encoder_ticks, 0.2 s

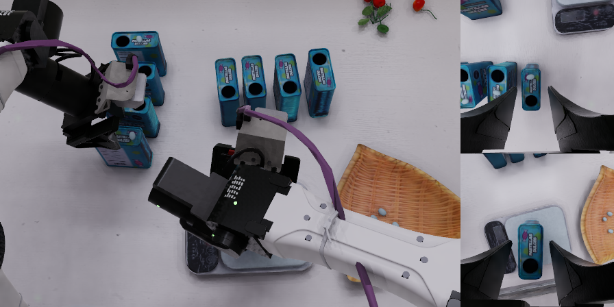R joints 64 111 91 -59 40 71, 246 16 126, 65 -14 -75, -19 -98 2, 61. L joints 0 108 90 -74 40 92, 345 228 132, -2 -64 -77, -100 2 1, 53. Camera 1 13 855, 39 5 -92, 4 -100 -4
2773,3306,3089,1372,2505,2857,61,2046,3275,3069,1203,2499,3096,53

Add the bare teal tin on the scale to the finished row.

2773,3300,3085,1373,2502,2858,62,2046,3275,3069,1203,2499,3096,52
